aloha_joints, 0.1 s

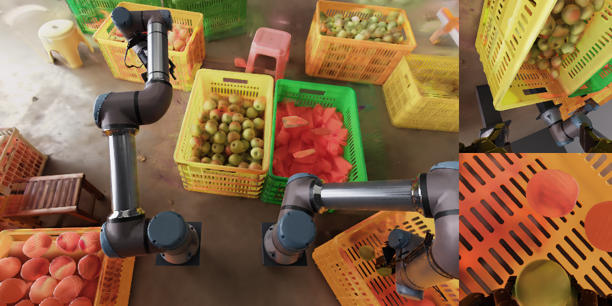R joints -19 -42 117 -156 -100 -90, -68 -683 95, -11 19 -98, 30 94 15, 62. L joints 97 -25 15 -24 -118 -167, 627 286 498, -67 -55 -49, 36 -82 44, 87. Camera -187 24 1305, 51 -1 -86, 0 -100 2
[1.691, -0.438, 0.265, -0.426, -2.061, -2.908, 0.99, -0.327, -0.731, 2.038, -2.729, -1.739, -1.572, 0.70]

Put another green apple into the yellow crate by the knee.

[1.691, -0.438, 0.265, -0.426, -2.061, -2.908, 1.00, -0.355, -0.614, 2.027, -2.831, -1.731, -1.565, 0.24]
